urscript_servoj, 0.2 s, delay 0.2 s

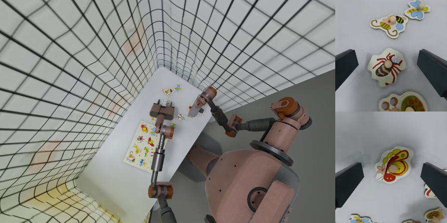R joints 113 -108 -85 -105 -23 126 164, 348 -248 34, 0 -1 -100, -9 100 -1, 78. L joints -128 -109 157 -61 -28 53 0, 532 -173 42, 26 -59 -76, -92 -40 0, 77. Camera 398 -6 1213, 7 -11 -99, -83 -57 0
servoj([1.9776, -1.8775, -1.4894, -1.8334, -0.3988, 2.2007, 2.8641]) # right
rq_move(1) # right
servoj([-2.2389, -1.8944, 2.7461, -1.0635, -0.4960, 0.9174, 0.0000]) # left
rq_move(3) # left

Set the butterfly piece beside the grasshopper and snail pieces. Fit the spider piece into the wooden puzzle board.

servoj([1.9765, -1.8775, -1.4894, -1.8312, -0.3988, 2.1991, 2.8630]) # right
rq_move(0) # right
servoj([-2.2389, -1.8944, 2.7532, -1.0516, -0.4985, 0.9051, 0.0000]) # left
rq_move(1) # left
